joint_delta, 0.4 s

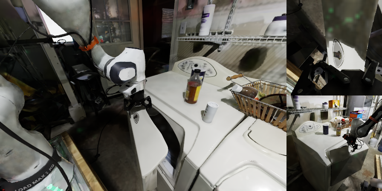R joints -14 0 6 -152 -1 151 121, 417 -57 -40, -2 1 -100, 79 -61 -2, 88. Camera 112 -386 356, 62 58 -52, 66 -75 -4

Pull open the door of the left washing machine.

R521397523386526523616500
